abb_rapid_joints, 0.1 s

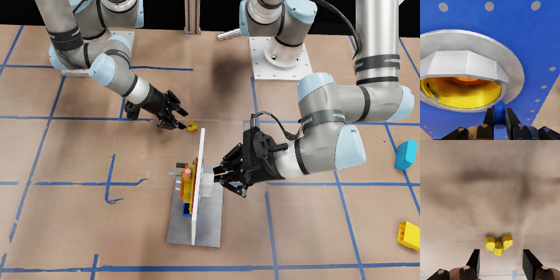R joints 95 -70 147 -178 -46 105, 339 -23 40, 7 70 -71, -99 11 1, 48. L joints -87 -114 -96 -68 40 103, 600 63 194, -6 -77 -63, -100 9 -1, 16. Camera 850 11 814, -49 6 -87, 2 100 6
T_ROB_R: MoveAbsJ [94.9,-70.1,146.9,-177.6,-46.2,105.0], vmax, fine, tool0;
T_ROB_R: g_MoveTo 48.4;
T_ROB_L: MoveAbsJ [-87.2,-114.4,-96.4,-67.7,40.3,102.5], vmax, fine, tool0;
T_ROB_L: g_MoveTo 15.8;

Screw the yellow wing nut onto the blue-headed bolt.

T_ROB_R: MoveAbsJ [97.5,-64.8,145.3,-183.8,-46.8,109.2], vmax, fine, tool0;
T_ROB_R: g_MoveTo 47.9;
T_ROB_L: g_MoveTo 0.5;
